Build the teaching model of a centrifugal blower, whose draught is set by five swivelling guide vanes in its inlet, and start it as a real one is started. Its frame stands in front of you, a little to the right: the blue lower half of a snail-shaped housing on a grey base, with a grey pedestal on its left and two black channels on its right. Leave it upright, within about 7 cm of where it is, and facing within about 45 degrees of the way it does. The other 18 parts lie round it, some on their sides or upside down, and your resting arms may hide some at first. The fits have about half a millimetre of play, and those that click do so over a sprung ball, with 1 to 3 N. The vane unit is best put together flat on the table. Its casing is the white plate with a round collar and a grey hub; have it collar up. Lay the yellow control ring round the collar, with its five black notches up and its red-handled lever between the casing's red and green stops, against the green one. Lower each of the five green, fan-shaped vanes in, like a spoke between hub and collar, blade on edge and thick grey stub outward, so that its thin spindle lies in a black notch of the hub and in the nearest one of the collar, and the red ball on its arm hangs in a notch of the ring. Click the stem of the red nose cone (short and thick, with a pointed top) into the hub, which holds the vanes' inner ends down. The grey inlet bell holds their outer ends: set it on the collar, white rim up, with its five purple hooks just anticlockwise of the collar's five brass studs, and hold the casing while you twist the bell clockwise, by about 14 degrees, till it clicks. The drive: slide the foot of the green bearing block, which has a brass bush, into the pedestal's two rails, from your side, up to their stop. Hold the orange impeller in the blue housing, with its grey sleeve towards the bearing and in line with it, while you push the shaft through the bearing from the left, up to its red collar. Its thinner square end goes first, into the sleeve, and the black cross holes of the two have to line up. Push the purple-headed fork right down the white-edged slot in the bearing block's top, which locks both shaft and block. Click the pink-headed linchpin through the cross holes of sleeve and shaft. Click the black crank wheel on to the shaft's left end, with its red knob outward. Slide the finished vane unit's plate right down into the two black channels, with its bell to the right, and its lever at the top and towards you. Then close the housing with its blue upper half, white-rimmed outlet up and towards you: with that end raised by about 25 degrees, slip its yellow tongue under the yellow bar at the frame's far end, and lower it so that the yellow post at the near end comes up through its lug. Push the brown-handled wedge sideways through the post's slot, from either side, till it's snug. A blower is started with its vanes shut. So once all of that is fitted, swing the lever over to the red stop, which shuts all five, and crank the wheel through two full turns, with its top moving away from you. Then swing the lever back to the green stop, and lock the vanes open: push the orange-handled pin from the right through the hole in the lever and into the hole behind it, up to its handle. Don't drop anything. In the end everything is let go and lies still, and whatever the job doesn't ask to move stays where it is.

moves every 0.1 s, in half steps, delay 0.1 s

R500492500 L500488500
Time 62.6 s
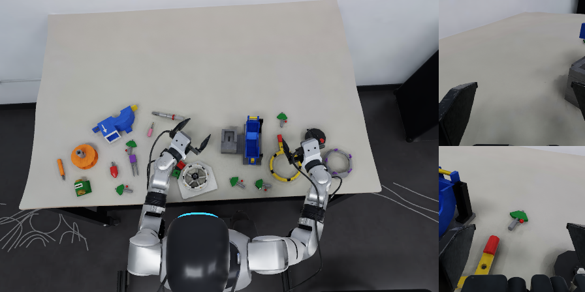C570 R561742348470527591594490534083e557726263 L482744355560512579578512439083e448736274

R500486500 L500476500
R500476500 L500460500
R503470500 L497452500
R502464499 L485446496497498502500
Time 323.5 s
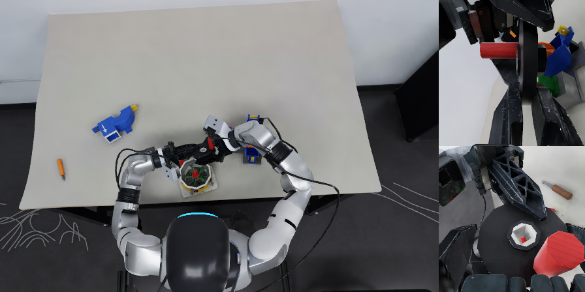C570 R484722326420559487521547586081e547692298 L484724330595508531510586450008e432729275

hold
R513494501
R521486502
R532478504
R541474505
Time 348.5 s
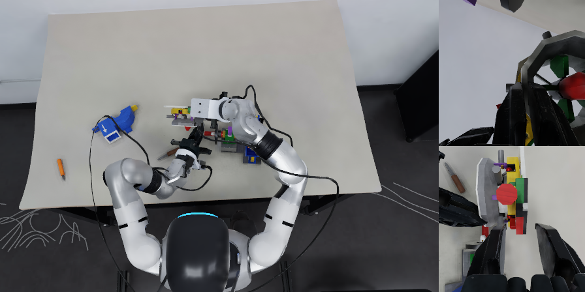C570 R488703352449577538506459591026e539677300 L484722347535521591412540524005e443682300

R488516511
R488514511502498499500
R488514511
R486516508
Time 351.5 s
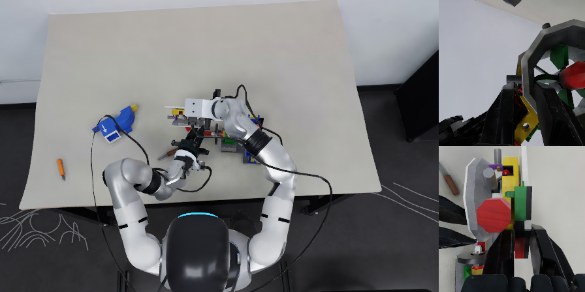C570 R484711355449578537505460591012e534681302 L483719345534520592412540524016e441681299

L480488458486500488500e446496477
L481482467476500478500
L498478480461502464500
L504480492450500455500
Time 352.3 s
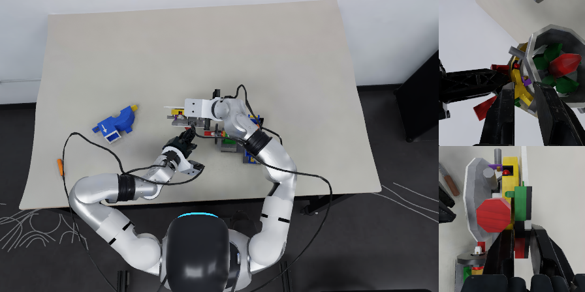C570 R485710356449577538505459591012e536681301 L479713342541541581438578492016e424678287

R583476516523488491490 L539492509446498443500
R598474516529484486490 L539492509446496443500
R611468514536476479490 L544496510447496440500
R609462507542468472490 L550496511447494440500e512534523
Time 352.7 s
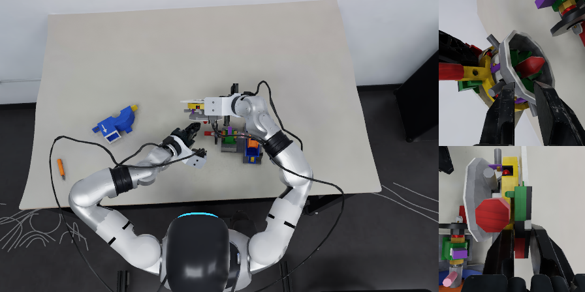C570 R504703359451573548492441581012e547679296 L485713344554551567470586459016e425681289

R616462503546464464490 L554502513448494441500
R618466499548462458490 L558498515449494440500
R605478485545460450490 L559500517449494440500
R602484481543462447490 L563506516449494440500
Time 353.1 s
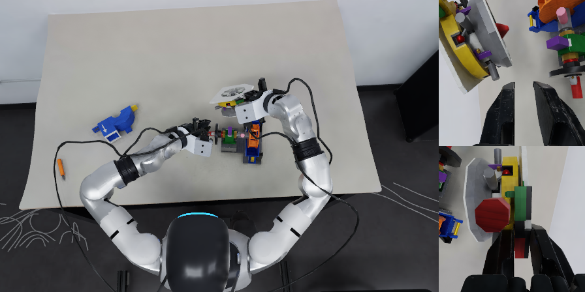C570 R522697359456570557463428559012e555678291 L493716346566551555497576435016e428688293

R588496471537464441490 L569512514449494440500
R577504467533464439490 L573514516449492440500
R565514460525468432490 L572512517453492445500
R553520457521468430490 L567512518458492449500
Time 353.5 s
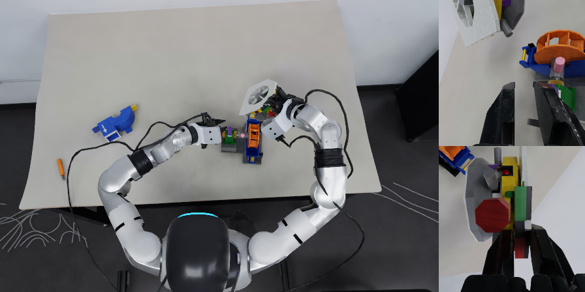C570 R537696353469571564428439533012e560676284 L506722348579543544521549415016e436696298

R539526452514472428490 L558512515467494457500
R530530449509474427490 L549512516471494464500
R514528448506478429490e519504469 L543506508480498472500
R500532448504480430490e514506478 L535506507484498477500
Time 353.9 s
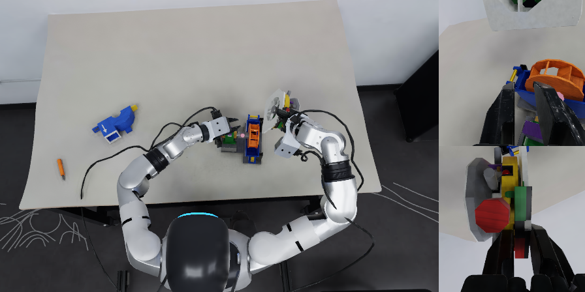C570 R543701343492576564403481512012e564675277 L515727351585534541533526409016e445703300

R483538460501488447490 L520500503492500486500
R474540474503494463490 L510494500496500491500
R477548489502502482490 L506490498500500493500
R482550498500504493490 L508490494500502493500
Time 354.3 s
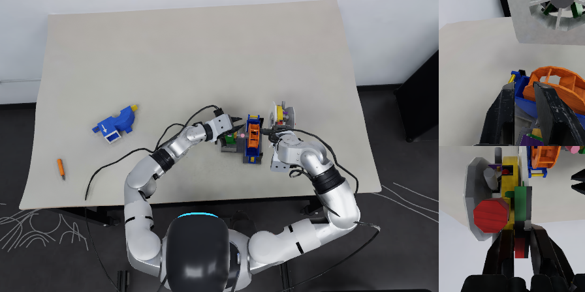C570 R537707338502576565400500503012e565676276 L516727352585533541535523409016e447705300

R489544505500508497490 L508490494
R492536506502506499490 L510490493
R496528505502506499490 L508492494
R501522504502506499490 L505496496
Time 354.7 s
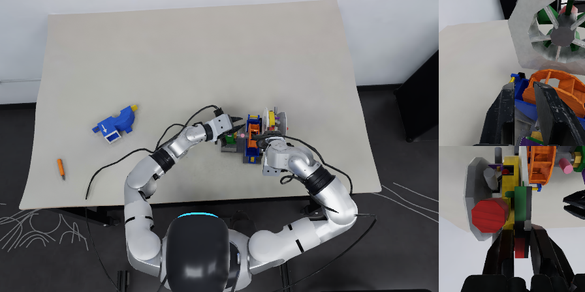C570 R534713338503576565400501504012e565678277 L517727352586531541535522409016e447705300

R504516505500506500490 L503498498
R506510505500506500490
R508506504500506500490
R510506503500508500490
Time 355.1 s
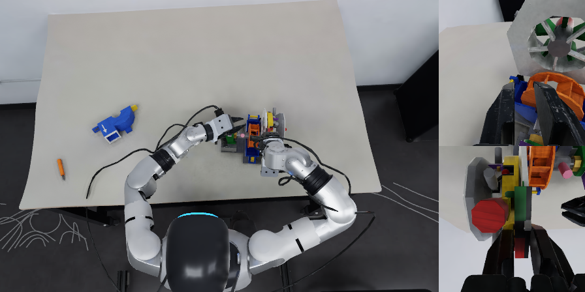C570 R534715338503576565400501504012e565679278 L517726352586530540535522409016e447705300

R510506503500508500490
R510506503500506500490
R507504503
R504502502
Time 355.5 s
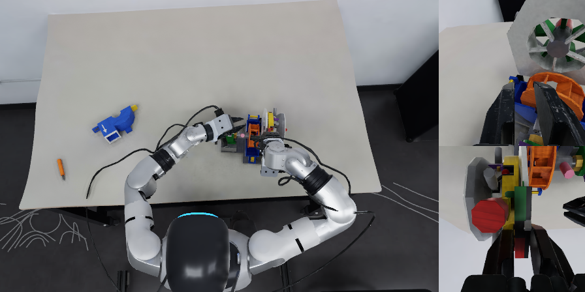C570 R534715338504576565400501506012e565679278 L517726352586530540535522409016e447705300

hold
hold
hold
hold
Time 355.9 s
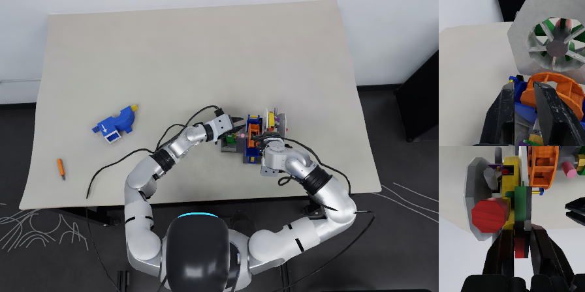C570 R535715338505576565400501506012e565679278 L517726352586530540535522409016e447705300

hold
R500502500
R497504500
R496506501
R494508499
R497508500503502500490
R496508498
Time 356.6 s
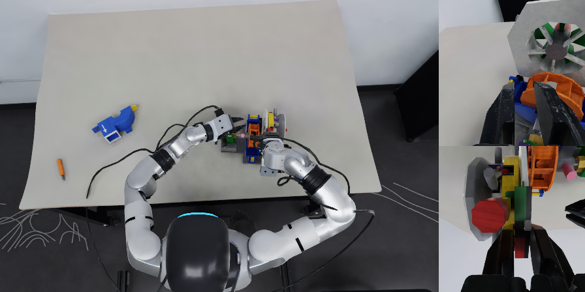C570 R534717338505576565400501507012e565680278 L517726352586530540535522409016e447705300

R497504500
hold
hold
hold
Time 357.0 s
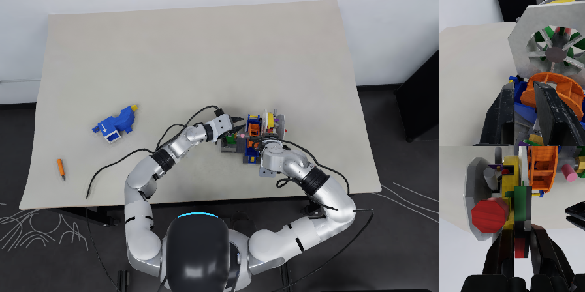C570 R534717338505575566400501508012e565680278 L517726352586530540535522409016e447705300

hold
R497502500
hold
R497508500
R497514500
R497512500
R497512500
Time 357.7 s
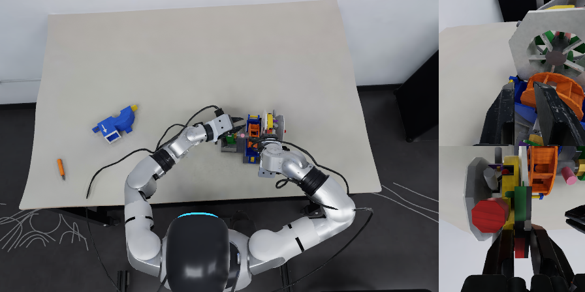C570 R533719338505575566400501508012e565681279 L517726352586530540535522409016e447705300

R497512502
R496514501
R498514501
R498516501
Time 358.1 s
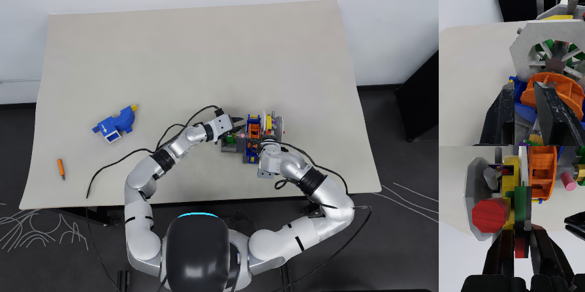C570 R533721338505575566400501507012e565682279 L517726352586530540535522409016e447705300

R500516500
R499516498
R500516500
R498516501
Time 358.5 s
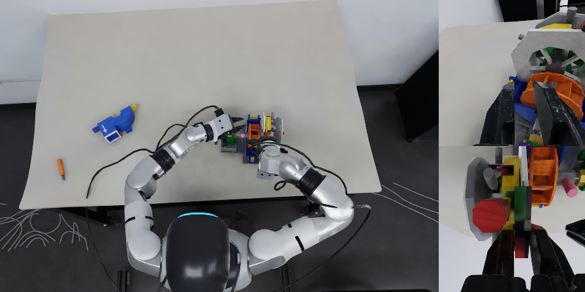C570 R533724338505575566400501507012e565683279 L517726352586530540535522409016e447705300

R498516501
R497516500499498498490
R500514500
R500514500
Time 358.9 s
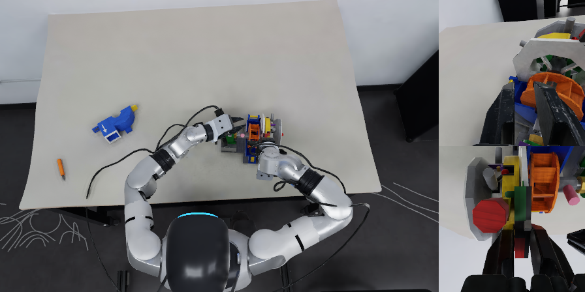C570 R533726338506575565400501507012e565684280 L517726352586530540535522409016e447705300

R500516500
R500516500
R498514501
R497514500
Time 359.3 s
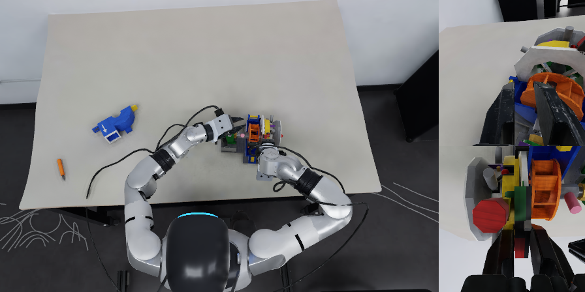C570 R533729338505576565400501507012e565685280 L517726352586530540535522409016e447705300

R497514500
R500514500
R500516500
R500514500
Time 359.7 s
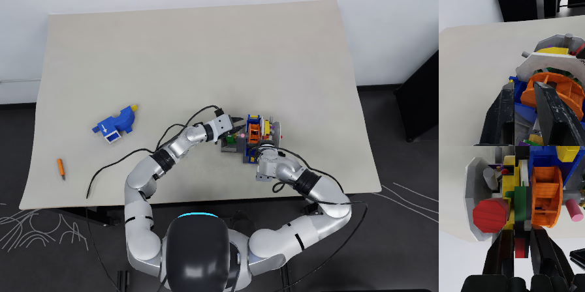C570 R533732338505576565400501507012e565686280 L517726352586530540535522409016e447705300

R500508500
R500506500
R500500500
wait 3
R497500500500500500514 L500500500498500501509
R497500500500500500510 L500500500500500500509
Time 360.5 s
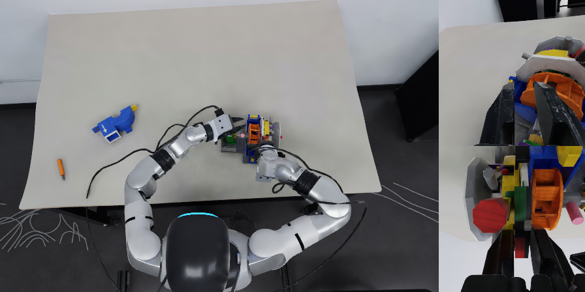C570 R533732338506575566400501507013e565686280 L517726352587530540535522409020e447705300

R499502498500500500508 L500500500500500500505
R499504496
R500504497
R500504497
R500498493 L474498499497486500500
R499492488 L450498499496474498500
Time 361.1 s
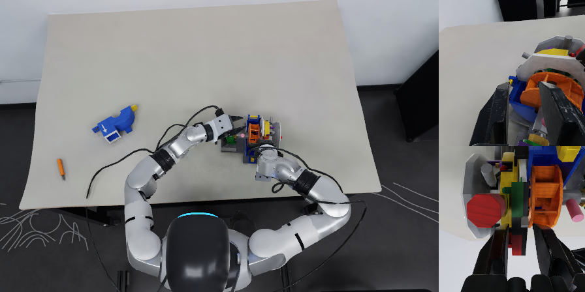C570 R533731338506575566400502507022e566686280 L514726352584530544539521411024e443706298

R499484481 L424502491492462496500
R498476480 L406504494493452493500
R492468479500496503500 L396504489491446491500
R486464478500494503500 L385504492491440491500
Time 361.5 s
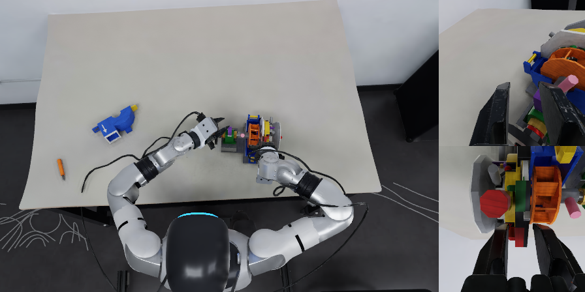C570 R533727335506574567400501507022e566684278 L496729351567531567566515426024e431707292

R479458478500488500500 L384506490491438491500
R473456480500484497500 L383510491491438491500
R464450481501478494500 L378512495493436493500
R459450480501474494500 L376512496494436492500e465516449
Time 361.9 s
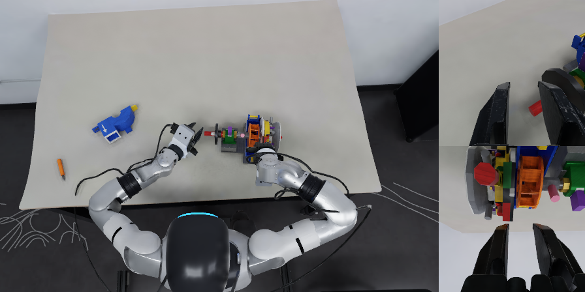C570 R528718333500573569400504496022e566680277 L474732350538534586590509457024e422709283

R452452481501470494500 L375516494493436490500e473518453
R446456480500466493500 L370520495493434493500
R440460479501462492500 L367518497494434495500
R440464482501462492500 L370524495493436493500
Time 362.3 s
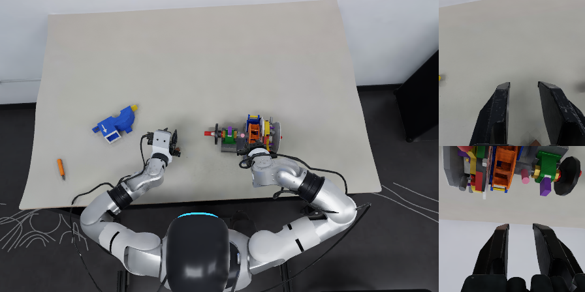C570 R519710330490571569403508478022e564677279 L455736349508538592599504490024e418711276

R439474480503460490500 L369530493493436493500
R436482480503458490500 L365534494493434493500
R436494480503458490500 L365538494492434496500
R435500482504458492500 L367542493492436496500
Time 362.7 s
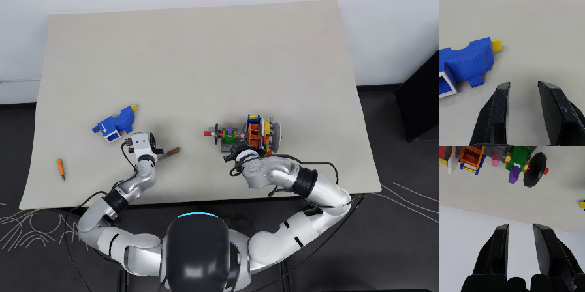C570 R506706326475571566414515452022e560676285 L431742348471543585595500533024e417713273

R443506487504462492500 L389542496492448496500
R450508489505466494500 L407540498493458497500
R460512492505474494500 L435536502496472501500
R466516495505478494500e483520525 L452528505498482501500
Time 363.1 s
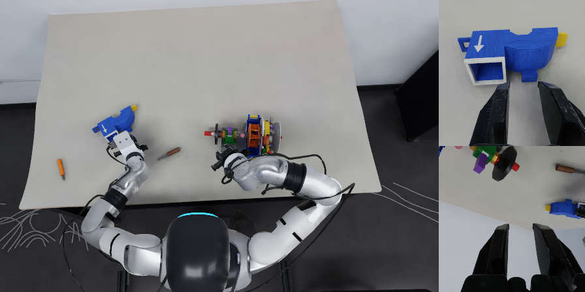C570 R498708324465570562425519437022e557677289 L418749348454547575585499553024e418715273

R475518493502484496500e487520519 L469520508500492503500
R485516496503490498500 L479514508
R494504502 L488508504
R496504501 L493504500
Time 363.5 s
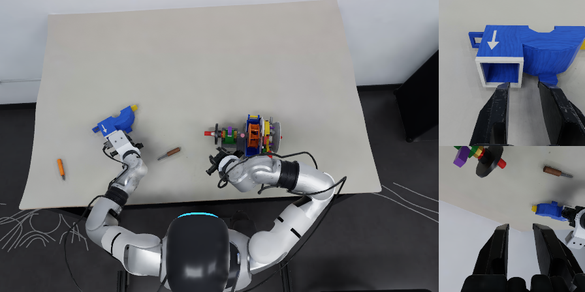C570 R494711323462570561431522431022e555679291 L415751350451548573583498556024e420717274

L496502498
L496502498
hold
L498502497
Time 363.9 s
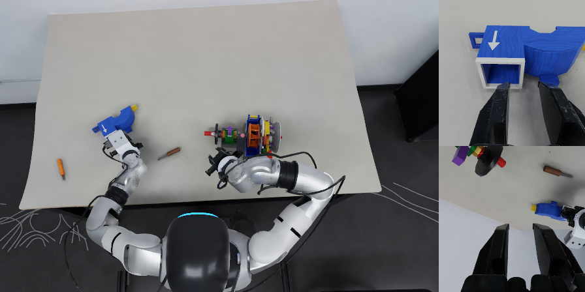C570 R494711323462569561431522431022e554679292 L415751350451547573583499556024e420717275

L498502497
L498502497
hold
hold
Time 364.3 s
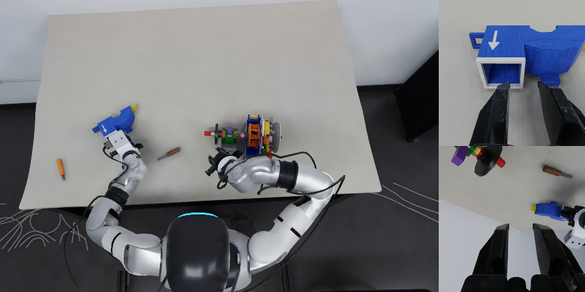C570 R494711323462570561431522431022e554679292 L415752350451547573583500555024e420717275

hold
L493504510
L487510517
L484514519
L492510513
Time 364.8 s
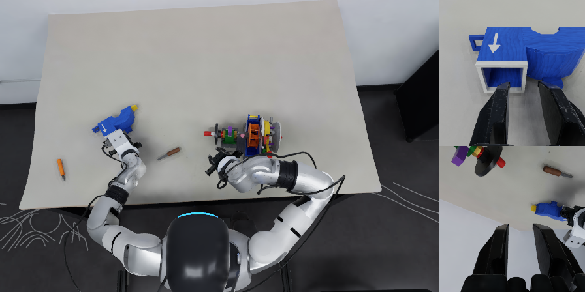C570 R494711323462570561431522431022e554679292 L413753352451547573583500556024e421717276

L494506512
L495506514
L495508514
L492510513
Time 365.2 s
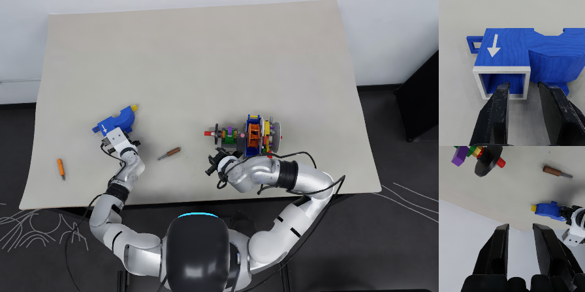C570 R494711323462570561431522431022e554679292 L411754354451547573583500556024e422718277

L493510515
L498508511
L499504506
hold
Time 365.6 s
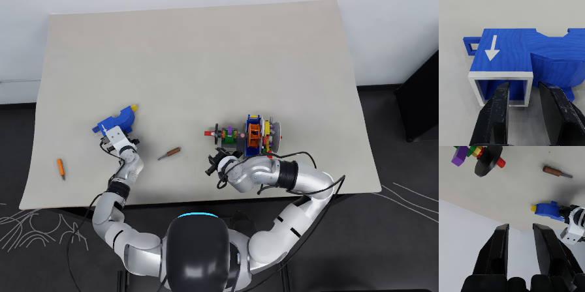C570 R494711323462570561431522431022e554679292 L410755355451547573583500556024e423718279

L504498505
L502498503
L502500503
L504500502
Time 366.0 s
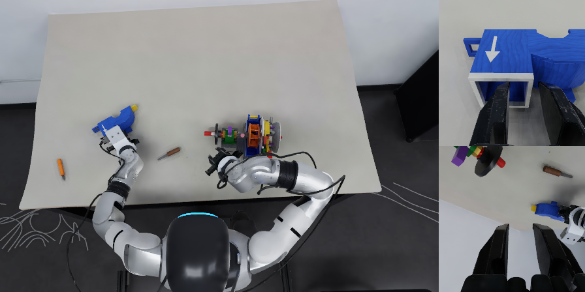C570 R494711323462570561431522431022e554679292 L410755355451547573583500556024e423718279

hold
hold
hold
L501500502500500500475
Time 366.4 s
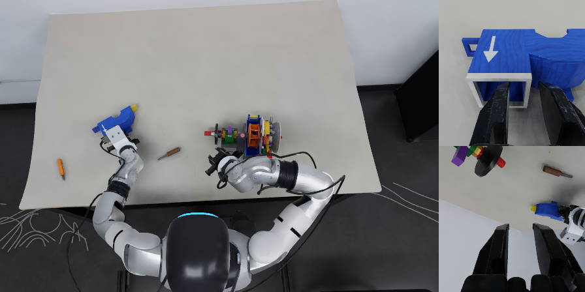C570 R494711323462570561431522431022e554679292 L410755355451547573583500556024e424718279

L501500502499500498475
L500500500500500500488
hold
hold
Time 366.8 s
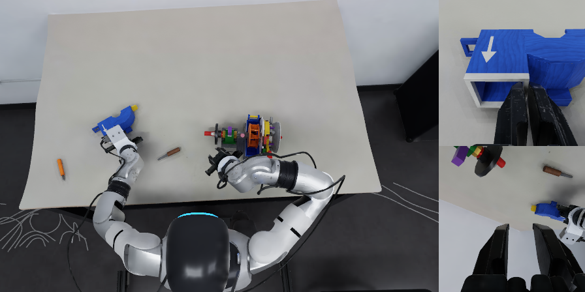C570 R494711323462570561431522431022e554679292 L411755356451547574583500555003e423718279

hold
R500500500500500500536 L499488498
R500500500500500500536 L499474498
R500500500500500500522 L499458498
R500500500500500500505 L498446501
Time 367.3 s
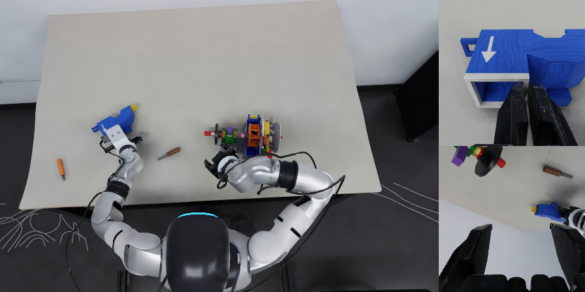C570 R494711323462570561431522431056e554679292 L411752355451547573583501555003e422716279

L502428513507502503497
L501418522512502506497
L502402540522506516497
L500390554532508527497
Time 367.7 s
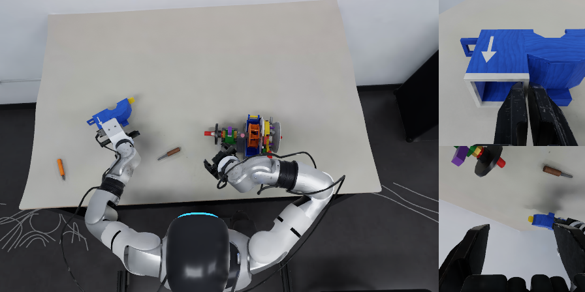C570 R494711323462570561431522431057e554679292 L411739359451541577584501553003e421712280

L502378560540512535497
L508376556544514540497
L521372549545516542497
L530368542546518543497
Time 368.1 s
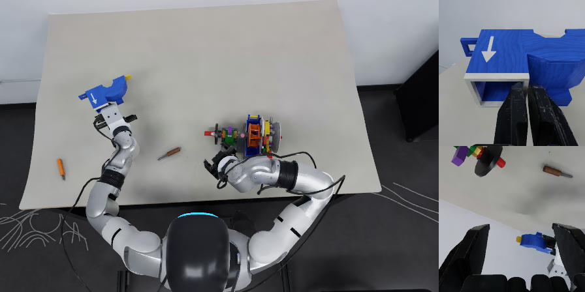C570 R494711323462570561431522431057e554679292 L413719369452510587588507547003e422708284

L542368531544520544497
L550368525546522546497
L565372515544524547497
L572376507544524550497
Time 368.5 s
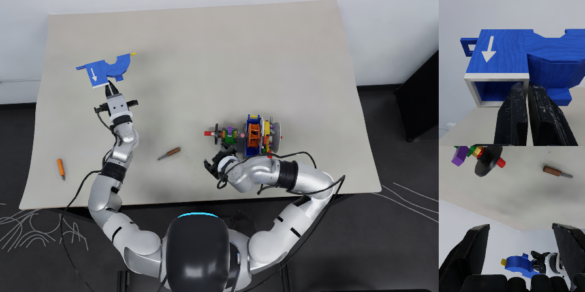C570 R494711323462570561431522431057e554679292 L422694375470472591590521537003e425705288

L585384495543526553497
L594390486541528554497
L604404474540530555497e511490512
L610412467539530558497e511490512
